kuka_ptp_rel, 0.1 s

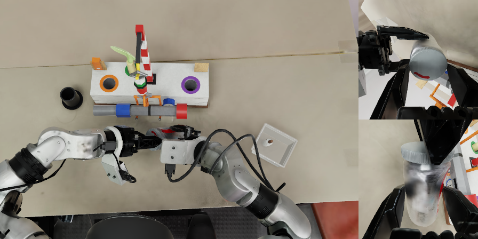R joints -33 -47 33 -32 4 42 42, 284 -32 89, 41 63 -66, 89 -13 43, 48. L joints -65 63 -55 -9 42 -44 -26, 277 14 120, 24 -70 -67, 32 71 -63, 50. Camera 79 -54 924, 29 0 -96, 1 -100 0

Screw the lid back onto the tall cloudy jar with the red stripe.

R: PTP_REL {A1 -0.03, A2 -0.05, A3 0.05, A4 0.00, A5 0.07, A6 0.04, A7 -0.06}
R: GRIP(5.0)
L: PTP_REL {A1 -0.14, A2 0.03, A3 0.75, A4 -2.43, A5 12.14, A6 -1.16, A7 8.31}
L: GRIP(44.4)
